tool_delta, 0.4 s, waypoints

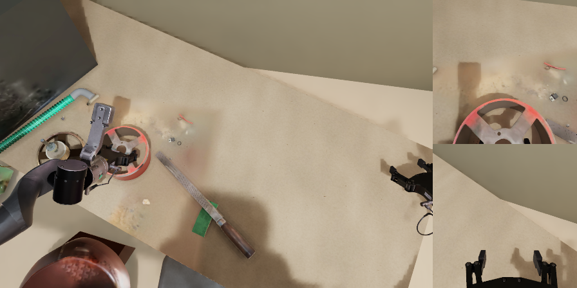R 481 827 238, -22 56 80, 97 1 25, 71. L -264 905 309, 16 82 56, 96 0 -28, 59. Camera 961, 0 94 34, 100 0 0

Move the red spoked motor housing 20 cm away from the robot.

L504500493500499500458
